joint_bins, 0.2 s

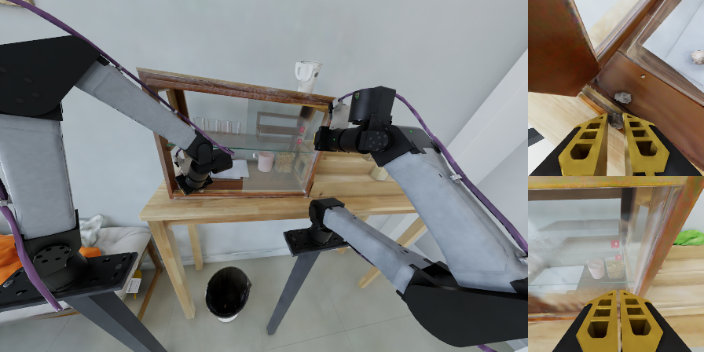R joints 4 14 44 -47 9 3, 173 -325 284, 95 -9 -29, -10 -100 0, 0. L joints -57 105 61 -46 -37 -90, 250 103 42, 51 31 -80, 54 -84 2, 14. Camera -246 -9 409, 81 -28 -52, -24 -96 13

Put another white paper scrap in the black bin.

128 128 128 128 128 128 0 123 127 128 124 125 123 26
